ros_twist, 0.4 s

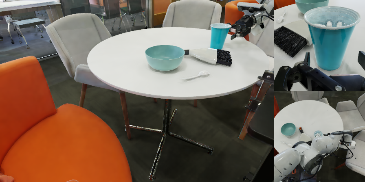R 478 -370 58, 38 87 -30, 91 -40 -2, 87. Camera 190 615 354, 58 -60 -56, -74 -67 -5

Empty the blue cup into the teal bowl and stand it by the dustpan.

twist: {linear: {x: 0.025, y: 0.057, z: -0.020}, angular: {x: 0.00, y: 0.00, z: 0.00}}
gripper: {position: 0.087}
